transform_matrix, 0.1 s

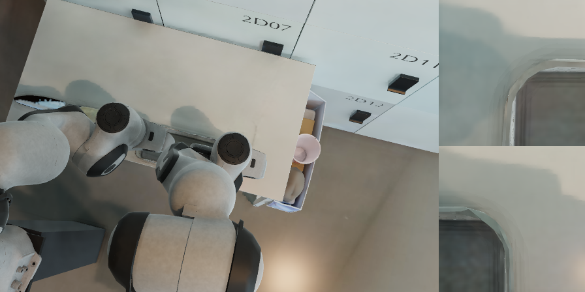R 366 -255 51, 0 5 -100, 0 -100 -5, 30. L 369 -17 45, 0 -4 -100, 1 -100 4, 3. Camera 209 -278 1346, 15 4 -99, 25 -97 0
right matrix: 1.000 -0.003 -0.002 0.366 -0.003 -0.999 0.050 -0.255 -0.002 -0.050 -0.999 0.051; gripper: 0.030
left matrix: 1.000 0.005 0.000 0.369 0.005 -0.999 -0.041 -0.017 0.000 0.041 -0.999 0.045; gripper: 0.003

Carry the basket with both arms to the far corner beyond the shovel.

right matrix: 1.000 -0.003 -0.007 0.366 -0.003 -0.999 0.049 -0.255 -0.007 -0.049 -0.999 0.047
left matrix: 1.000 -0.004 -0.006 0.368 -0.004 -0.999 -0.052 -0.017 -0.006 0.052 -0.999 0.047; gripper: 0.000
